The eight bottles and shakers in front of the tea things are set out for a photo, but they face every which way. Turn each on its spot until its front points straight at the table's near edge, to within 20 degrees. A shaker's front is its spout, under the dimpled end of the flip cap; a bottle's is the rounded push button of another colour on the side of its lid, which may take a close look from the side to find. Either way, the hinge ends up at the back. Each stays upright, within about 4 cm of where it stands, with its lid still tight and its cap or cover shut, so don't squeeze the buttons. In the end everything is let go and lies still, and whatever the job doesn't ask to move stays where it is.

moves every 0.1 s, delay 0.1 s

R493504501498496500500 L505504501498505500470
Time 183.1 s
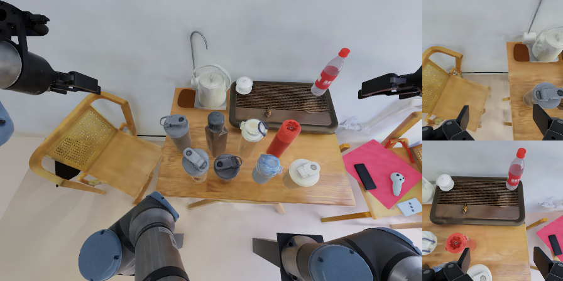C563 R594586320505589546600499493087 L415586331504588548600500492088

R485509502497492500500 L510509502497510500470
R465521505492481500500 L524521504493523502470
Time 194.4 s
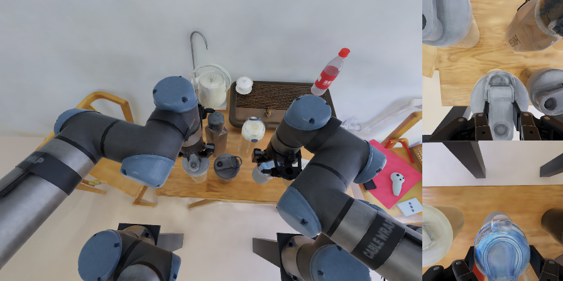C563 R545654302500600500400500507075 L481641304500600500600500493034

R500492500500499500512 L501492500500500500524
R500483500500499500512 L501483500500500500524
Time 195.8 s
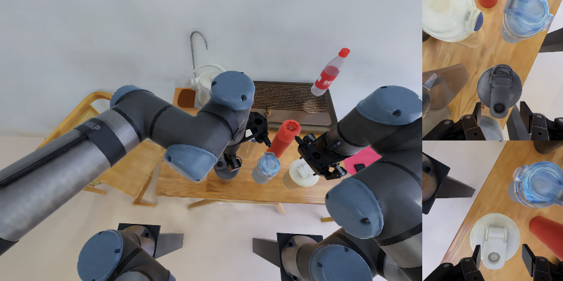C563 R574643296500600500458500591061 L507638302500600500529500404058

R505500498500505500500 L502505500500506500500
R502500499 L501502500500503500500
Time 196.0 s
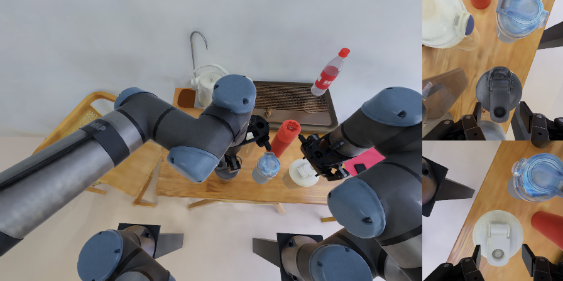C563 R576644296500600500462500593061 L507639302500600500523500403058

hold
hold
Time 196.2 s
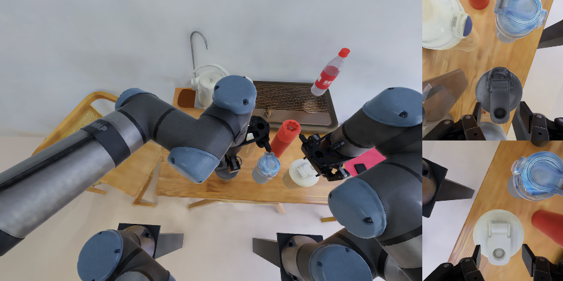C563 R576644296500600500464500593061 L508640302500600500522500402058

hold
R500509499500502500500 L500510499
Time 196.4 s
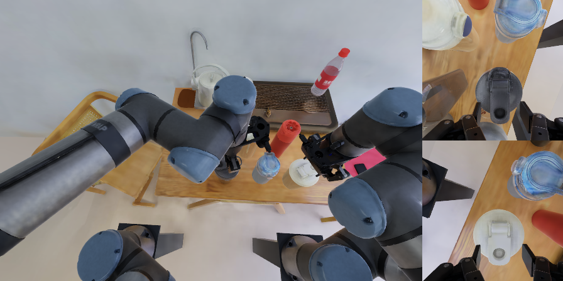C563 R576644296500600500464500593061 L508640302500600500522500402058

R500518499500503500500 L500520499
R500526500500503500500 L500529499
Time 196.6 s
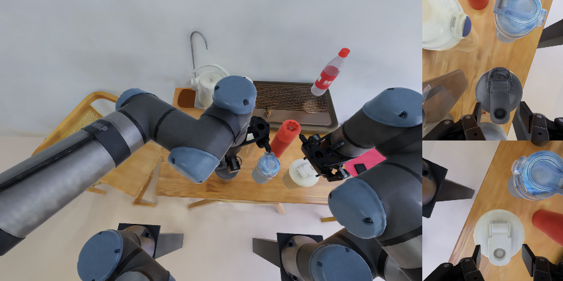C563 R576644295500600500464500593061 L508640302500600500521500402058

R500531500 L500534499
R500527500 L500530499
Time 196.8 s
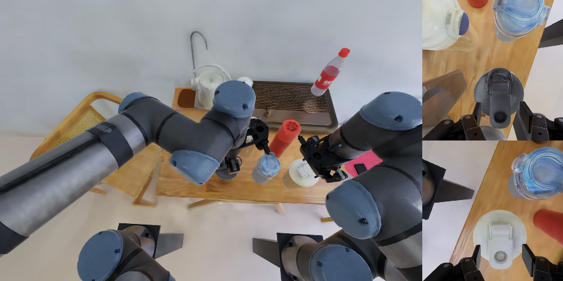C563 R576647295500600500466500594061 L508644302500600500521500402058

R500522500 L500524500
R500514500 L500514500
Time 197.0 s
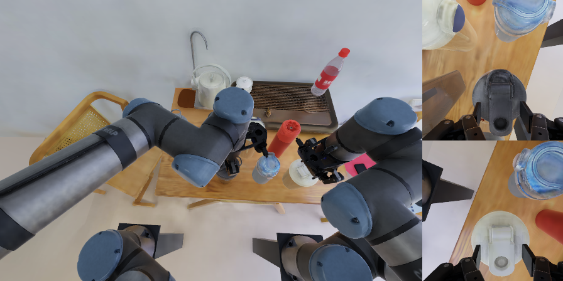C563 R576650295500600500466500594061 L508648302500600500521500402058

R499507501 L500507500
R499501501500500500460 L500501500500500500460
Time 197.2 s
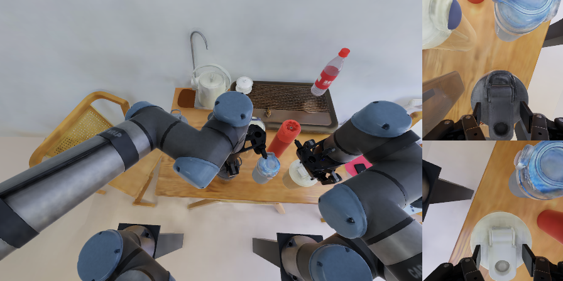C563 R576652295500600500467500594061 L508650302500600500521500402058

R499498501500500500460 L500498500500500500460
R499496501500510500460 L500496500500493500460
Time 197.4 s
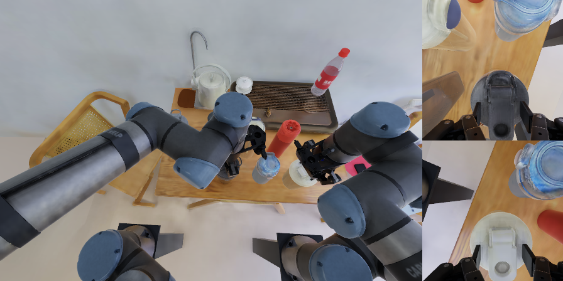C563 R576653295500600500467500594061 L508650302500600500521500402058

R500494501500521500490 L500494500500486500490
R499495501500543500460 L500494500500472500466
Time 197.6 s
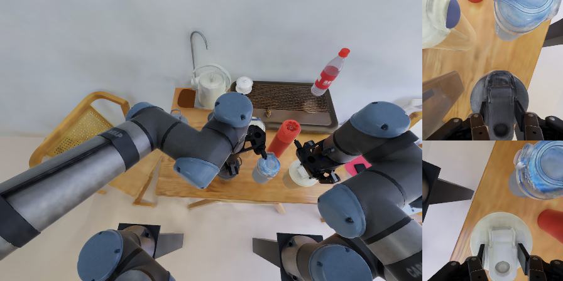C563 R576653295500600500469500595044 L508650302500600500522500403038

R499496501500563500470 L500495500500459500475
R499497501500578500470 L500496500500449500475
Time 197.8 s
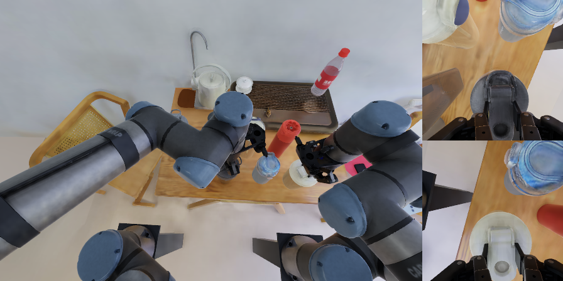C563 R576652295500600500483500599039 L508650302500600500531500405034

R499498501500587500470 L500497501500443500475
R500498501500592500490 L500497501500439500490
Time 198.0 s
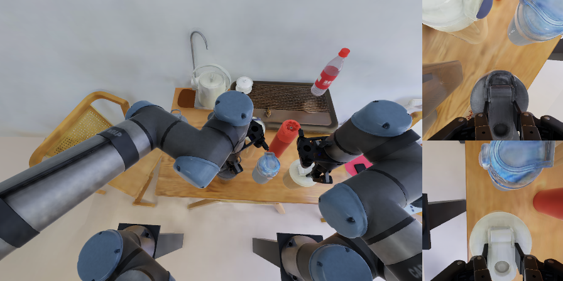C563 R576652295500600499513501599039 L507649302500600500549500413034

R500498501500595500490 L501497501500438500490
R500499501500598500490 L501498501500437500490
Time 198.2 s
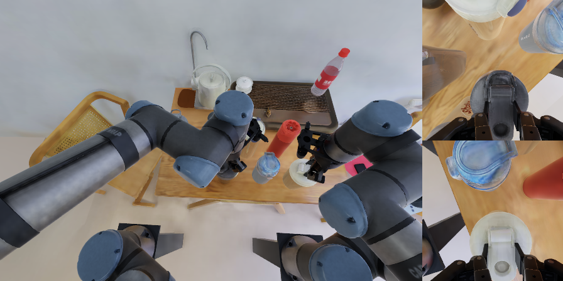C563 R576652295500600499547501588039 L507649302500600500569500428034

R500499501500601500490 L501498501500437500490
R499500501500591500490 L500500500500445500490
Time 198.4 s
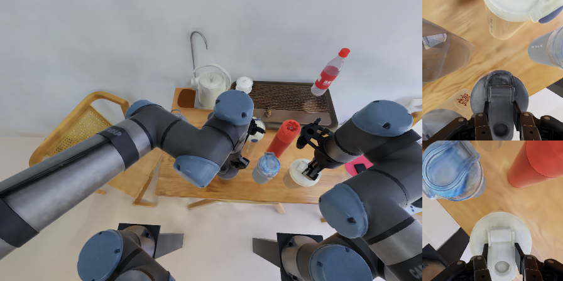C563 R576652295500600500575501567039 L508649302500600500585500448034

R499502501500581500490 L500502500500453500490
R499502501500561500490 L500502500500468500490
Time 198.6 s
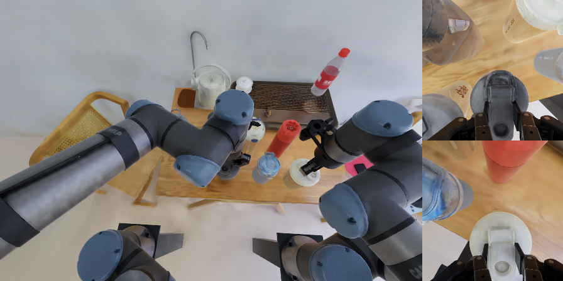C563 R576652295500600500593500537039 L508649302500600499595500470034

R499502501500541500490 L500502500500480500490
R499501501500523500490 L500501500500489500490
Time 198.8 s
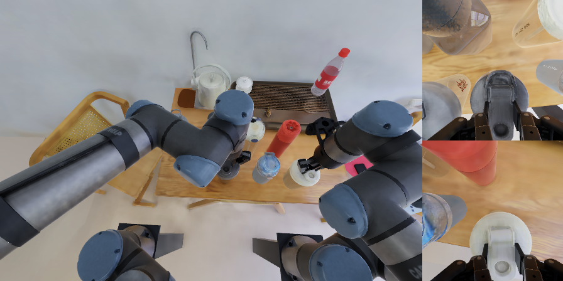C563 R576652295500600500600500508039 L508649302500600499599500485034

R499501501500511500490 L500500500500494500490
R499501500500505500490 L500500500500497500490
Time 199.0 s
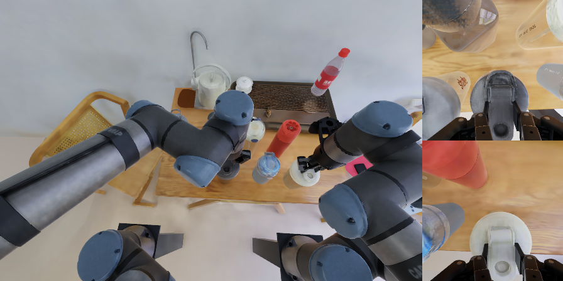C563 R576652295500600500600500496039 L508649302500600499600500491034

R499500500
hold
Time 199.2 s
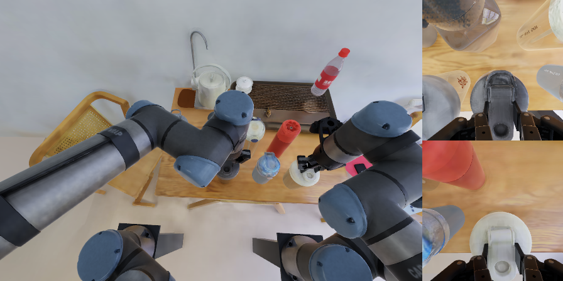C563 R576652295500600500600500492039 L508649302500600499600500493034

R500501500500499500522 L500501500500500500524
R500501500500498500522 L500501500500501500524
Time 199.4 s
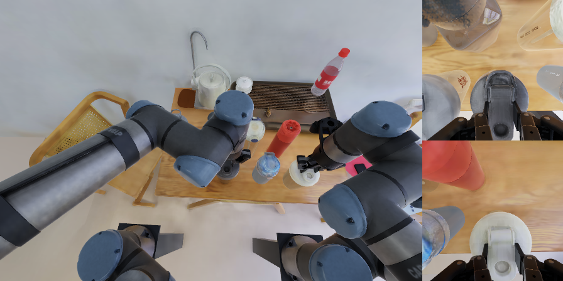C563 R576652295500600500600500491039 L508649302500600499600500494034

R500493500500498500522 L500492500500501500524
R500484500500498500522 L500482500500501500524
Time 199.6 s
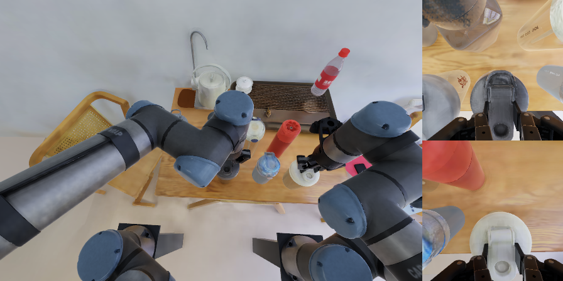C563 R576652295500600500600500491040 L508650302500600499600500494037

R500461502500504500519 L500458500500501500518
R499441504500511500505 L500436501
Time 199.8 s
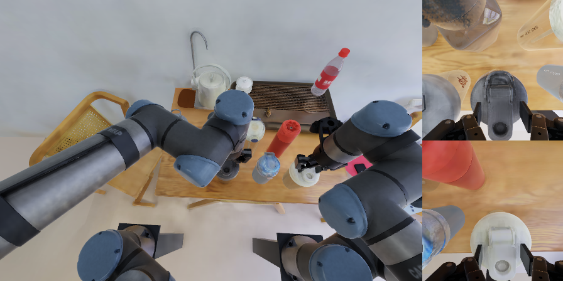C563 R576651295500600500600500492058 L508648302499600499600500493057

R494426515500527500500 L498417509501509500500
R490417525500541500500 L495405517501518500500
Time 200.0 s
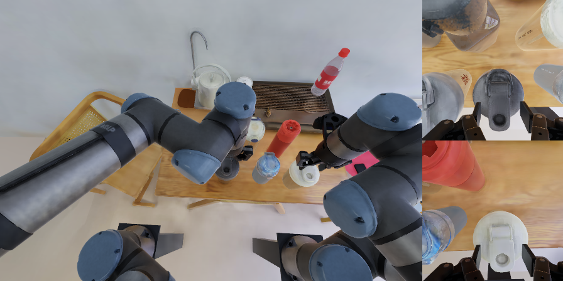C563 R576645296500600500599500488061 L508642302499600499600500493058

R481426545500552500524 L488411538501527500523
R474438561500559499524 L482420556501533500523
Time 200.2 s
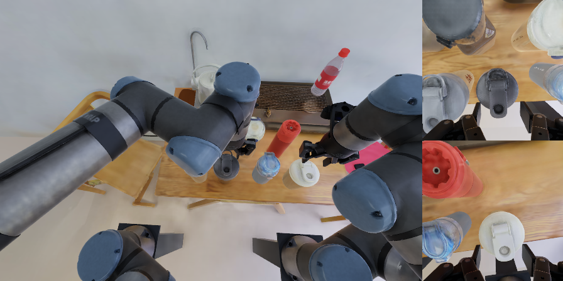C563 R575635299500600500596500473061 L508631304500600499599500487058

R470460571500559499523 L478443571500535500523
R468478576500558499523 L475464580500536500523
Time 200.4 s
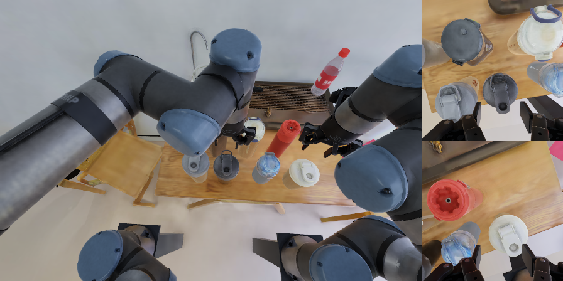C563 R572627305500600500587500450067 L506621310500600500597500474065

R471493568500549500512 L477485574500531500508
R475503559500542500500 L479499565500527500500
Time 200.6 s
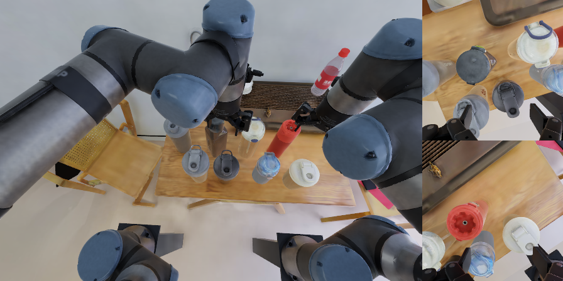C563 R568624314500600500572500430085 L503616319500600500592500460081

R482506543500530500500 L485505547500520500500
R488506530500520500500 L490507533500513500500
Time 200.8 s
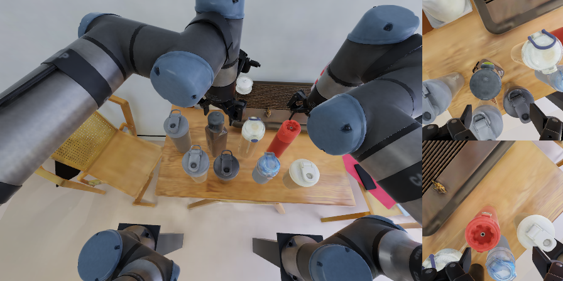C563 R565624322500600500557500418085 L501615327500600500586500449081

R493504518500511500500 L494505520500508500500
R497502510500506500500 L497503511500504500500
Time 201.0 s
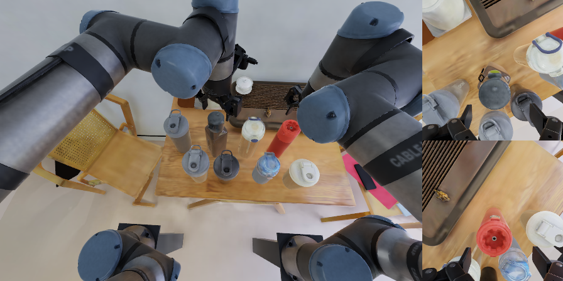C563 R563625326500600499549499413085 L500616331500600500583500444081

R499500505 L498502506
R500500503 L499500503
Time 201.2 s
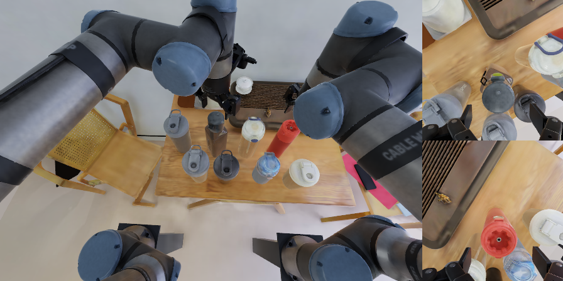C563 R563626327500600499546499411085 L499617333500600500582500442081

R500499501 L499500502
hold
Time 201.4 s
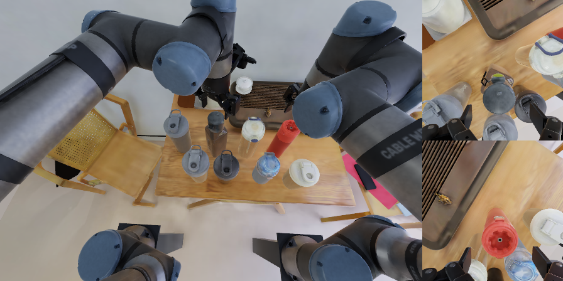C563 R563626327500600499545499411085 L499617333500600500581500442081

hold
hold
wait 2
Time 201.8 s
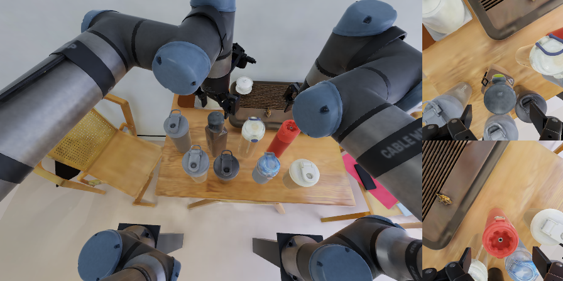C563 R563625328500600500545500411085 L499617334500600500581500442081

hold
R501511500 L501511499
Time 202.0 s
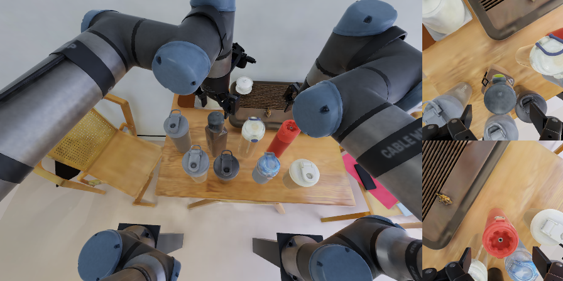C563 R563625328500600500545500411085 L499617334500600500581500442081

R502523500 L501523498500499500500
R502533500 L501533498
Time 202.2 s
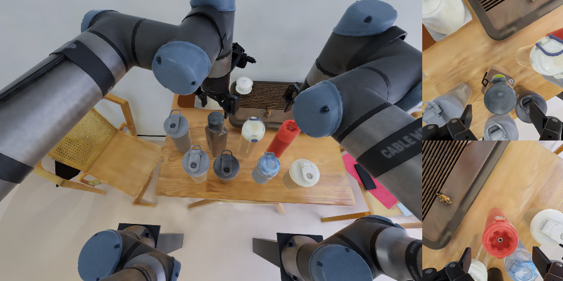C563 R563626328500600500546500411085 L499617334500600500581500442081

R501539500 L501539497
R501535500 L501535498
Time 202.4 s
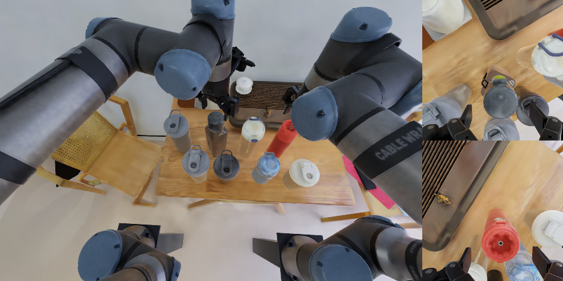C563 R563629328500600500546500411085 L499621334500600500582500442081

R500528500 L501528498
R500518499 L500518498
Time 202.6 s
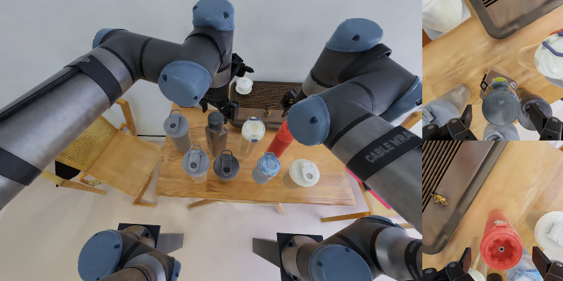C563 R563634328500600500546500411085 L499625334500600500582500442081

R500510499 L500510498
R500503499500500500460 L500503498500500500460
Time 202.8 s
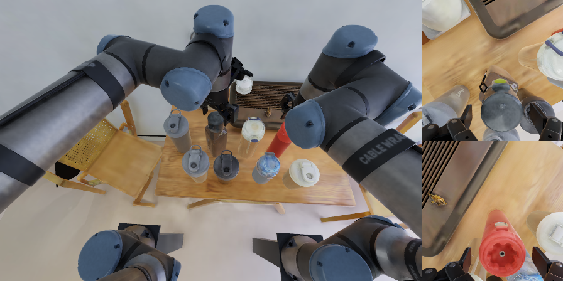C563 R563636328500600500546500411085 L499628334500600500582500442081

R500499500500500500460 L500499499500500500460
R500497500500508500460 L501497499500510500460
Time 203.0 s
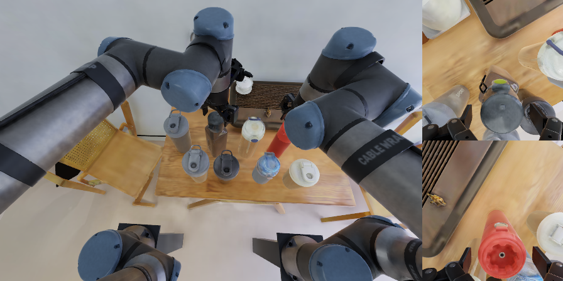C563 R563636328500600500546500411085 L499628333500600500582500442081

R500496500500516500490 L501495499500519500490
R500496500500533500460 L501495499500540500460
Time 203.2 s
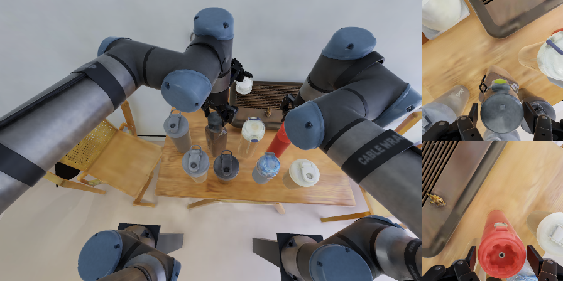C563 R563636328500600500544500410068 L499628333500600500581500441061

R500497500500548500460 L500496499500558500460
R500498500500560500460 L500497499500573500460
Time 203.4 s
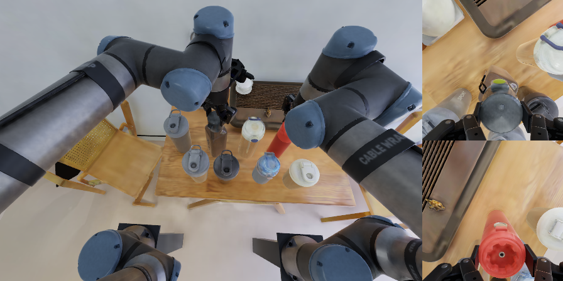C563 R563636328500600499534499406063 L499628333500600500572500431056

R500499500500567500460 L500498499500582500460
R500499500500571500490 L500499499500587500490
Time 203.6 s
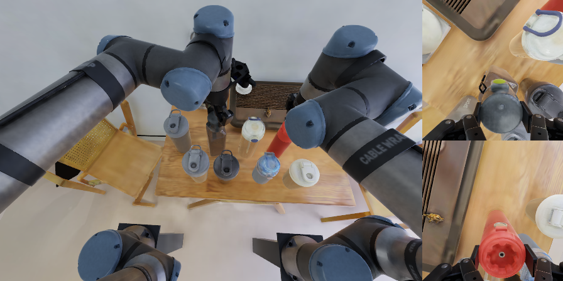C563 R563636327500600499512499401063 L499628333500600500549500413056

R500499500500572500490 L500499499500589500490
R500499500500573500490 L500499499500590500490
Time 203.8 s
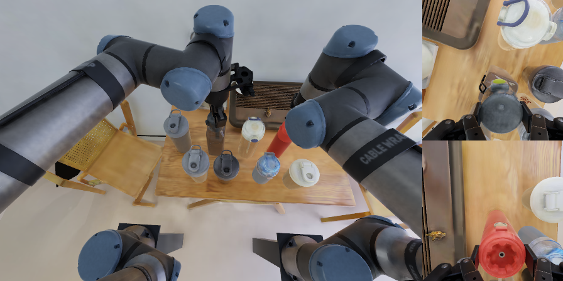C563 R563636327500600499483499402063 L499628333500600500517500401056

R500499501500573500490 L500499499500592500490
R500500501500573500490 L500499499500593500490
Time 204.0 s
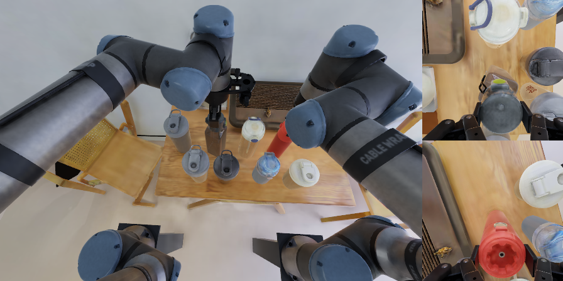C563 R563635327500600499454499411063 L499628333500600500482500402056

R499500501500574500490 L500499499500594500490
R499500500500574499490 L500499499500596500490
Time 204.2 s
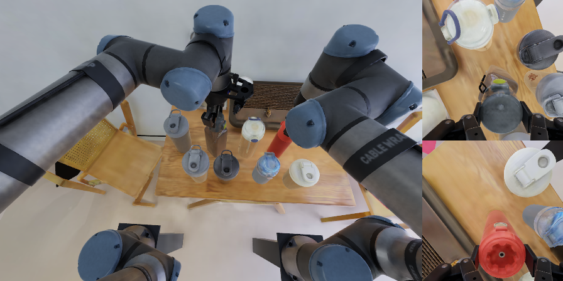C563 R563635327500600499430499429063 L499628333500600500449500414056

R499500500500574499490 L500499500500597500490
R499502501500564499490 L500500500500587500490
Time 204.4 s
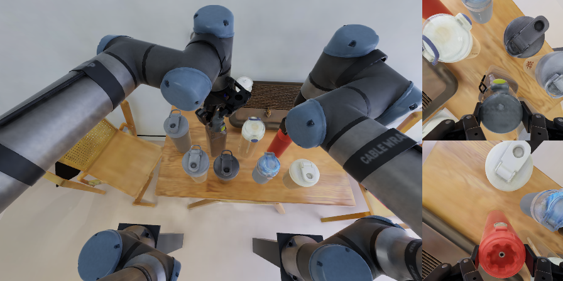C563 R563635327500600499411500454063 L499628333500600500422499437056

R499503500500554500490 L501502500500576500490
R500503501500537500490 L501502500500556500490
